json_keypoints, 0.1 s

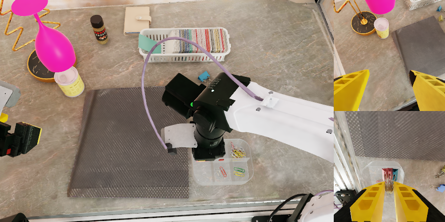R 185 -102 86, 0 0 -100, 100 -1 0, 16. L 235 304 166, 52 -25 -82, -42 -91 1, 80. Camera -21 -11 703, 45 -1 -89, -5 -100 -1
{"right": {"points": [185.3, -102.2, 205.8, 167.6, -102.3, 85.8, 203.2, -102.6, 85.8]}, "left": {"points": [172.5, 333.5, 263.9, 213.8, 258.7, 166.1, 255.7, 349.1, 165.4]}}

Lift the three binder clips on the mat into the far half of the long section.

{"right": {"points": [187.1, -100.8, 197.8, 172.7, -100.4, 77.7, 203.1, -100.5, 77.9]}, "left": {"points": [172.5, 333.6, 263.8, 213.7, 258.7, 165.9, 255.6, 349.2, 165.1]}}
